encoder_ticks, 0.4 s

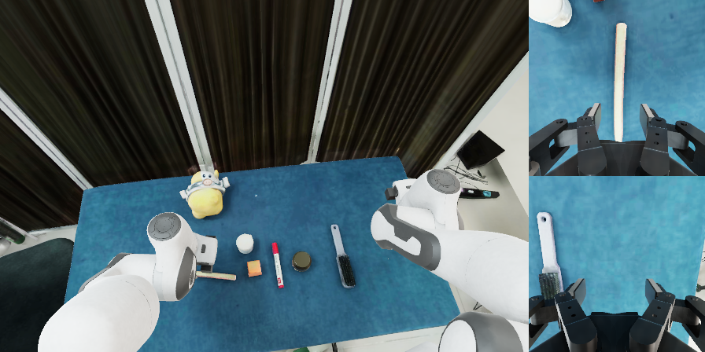R joints 29 -9 -52 -153 -13 146 -60, 388 -399 135, 0 0 -100, 6 -100 0, 68. L joints 3 -12 -15 -166 -7 154 48, 339 190 104, 0 0 -100, -99 14 0, 44. Camera 66 -2 1110, 49 -3 -87, -7 -100 -1
2377,1942,1458,310,1903,3714,1362,68,2087,1914,1875,159,1965,3806,2599,44

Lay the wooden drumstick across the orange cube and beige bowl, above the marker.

2381,1947,1458,311,1903,3715,1364,68,2089,1908,1876,157,1968,3803,2600,45
